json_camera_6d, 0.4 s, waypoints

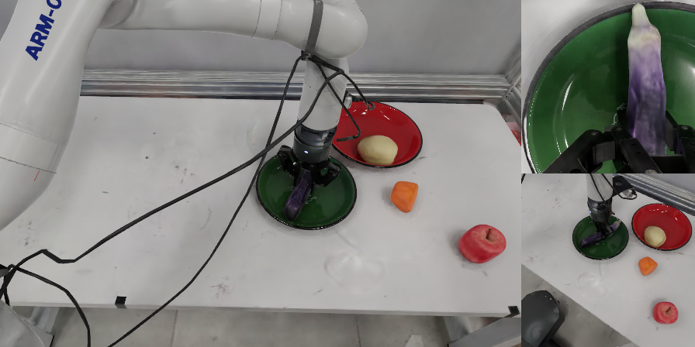R 100 24 771, -1 63 78, 90 34 -26, 36. Camera 637, 1 -63 -78
{"arm": {"position": [0.100, 0.024, 0.771], "rotation": [0.427, -0.702, 0.570, 0.904, 0.339, -0.260], "gripper": 0.036}}

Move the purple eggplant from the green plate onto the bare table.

{"arm": {"position": [0.100, 0.022, 0.770], "rotation": [0.428, -0.702, 0.569, 0.904, 0.339, -0.261], "gripper": 0.000}}
